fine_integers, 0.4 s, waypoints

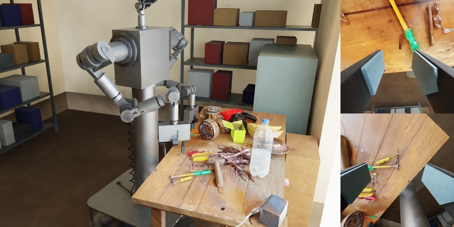R 327 -207 184, 0 0 -100, -76 -65 0, 82. L 123 396 48, -1 0 -100, 6 -100 0, 41. Base. Camera 995 -1390 879, -47 81 -34, 86 50 0
32732,-20678,18365,28502,-13145,64,8200,12321,39574,4823,31362,1010,-237,4065,0,0,0

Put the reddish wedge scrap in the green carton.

32728,-20671,18347,28495,-13147,61,8200,12650,39304,3576,31331,994,-37,1714,-4,7,-2
